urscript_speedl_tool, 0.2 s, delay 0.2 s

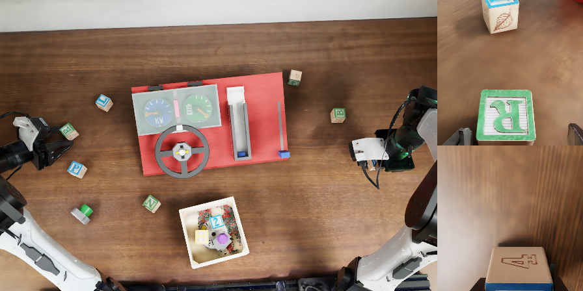R 409 865 288, -2 100 -5, -10 5 99, 30. L -397 869 353, 67 46 59, 69 -6 -73, 53. Camera 895, 1 93 36, 100 -1 0

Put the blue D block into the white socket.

speedl(in_tool([0.088, 0.066, -0.055, -0.17, -0.09, 0.50]), a=5) # right
rq_move(255) # right
speedl(in_tool([0.090, 0.077, 0.039, -0.21, -0.27, -0.15]), a=5) # left
rq_move(116) # left
